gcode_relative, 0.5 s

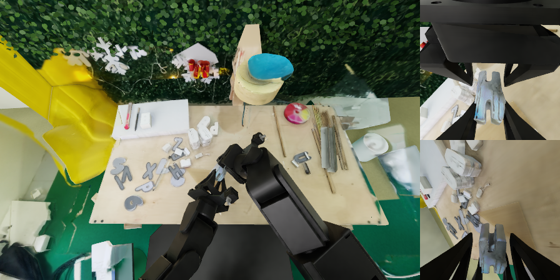R 424 -20 122, 34 45 -82, -45 -69 -57, 46. L 390 4 113, 90 -33 -29, -44 -70 -56, 31. Base. Camera 216 20 656, 48 1 -88, -1 -100 -1

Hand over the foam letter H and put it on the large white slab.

T1 G91 G1 X-27.6 Y-74.3 Z18.2 A-7.4 B-1.3 C2.6 S46.6
T2 G91 G1 X8.6 Y55.3 Z-12.5 A-2.4 B3.1 C1.9 S26.1
